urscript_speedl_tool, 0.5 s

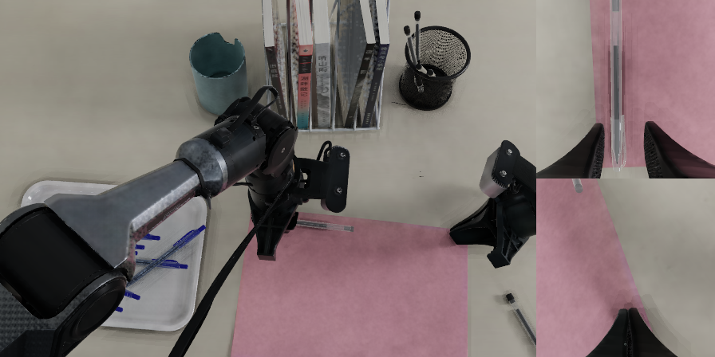R 241 839 287, -68 73 -3, 42 43 80, 0. L 1 809 303, 11 99 -2, -14 -1 -99, 27. Camera 853, -2 92 40, 100 2 0

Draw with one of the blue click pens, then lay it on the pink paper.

speedl(in_tool([0.000, 0.000, 0.000, 0.00, 0.00, 0.00]), a=5) # right
rq_move(255) # right
speedl(in_tool([-0.111, 0.021, -0.037, -0.03, -0.07, -0.04]), a=5) # left
rq_move(165) # left
